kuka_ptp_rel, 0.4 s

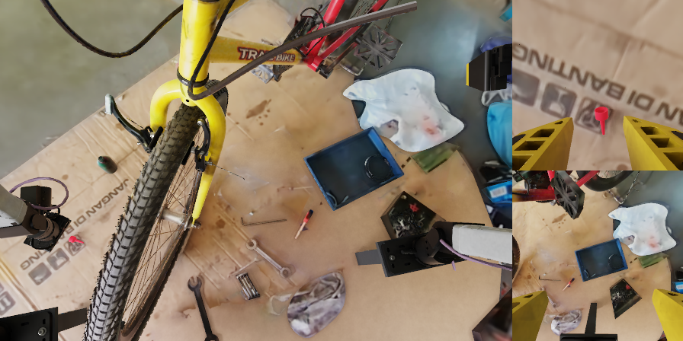R joints -13 77 99 -84 -6 -12, 275 -503 657, 48 1 -88, 1 -100 0, 94. L joints -2 157 47 24 -14 -59, 247 489 81, 6 24 -97, 84 -53 -8, 45. Camera 38 1 1061, 30 -14 -94, -19 -98 9

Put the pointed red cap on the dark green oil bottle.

L: PTP_REL {A1 -10.75, A2 8.51, A3 2.34, A4 5.66, A5 -13.57, A6 -11.77}
L: GRIP(45.5)
